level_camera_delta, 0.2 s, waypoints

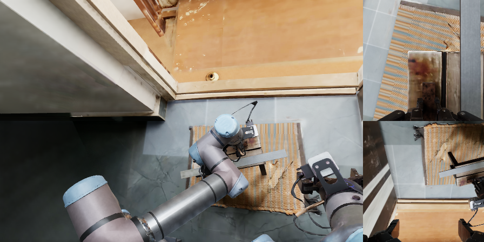R 134 693 65, 5 87 49, -99 -1 11, 88. L -120 1069 224, 0 100 -1, 15 -1 -99, 19. Camera 1380, -32 90 30, 94 34 0

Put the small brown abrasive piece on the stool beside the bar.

L500509501500500500481
